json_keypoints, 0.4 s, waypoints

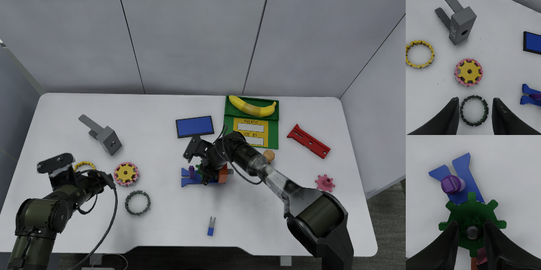R 345 8 99, 9 23 -97, 93 -36 0, 23. L 243 288 263, 58 -3 -81, 29 -93 24, 30. Camera 17 27 952, 46 0 -89, 3 -100 2
{"right": {"points": [334.1, -19.9, 214.9, 325.5, 15.9, 98.8, 365.1, 0.6, 98.9]}, "left": {"points": [173.2, 291.5, 360.8, 250.4, 264.7, 269.4, 235.8, 311.2, 257.2]}}

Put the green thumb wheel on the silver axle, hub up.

{"right": {"points": [334.3, -21.0, 202.0, 335.9, 10.9, 85.9, 354.6, 3.8, 85.9]}, "left": {"points": [173.2, 291.4, 360.9, 250.4, 264.3, 269.5, 235.7, 311.1, 257.2]}}
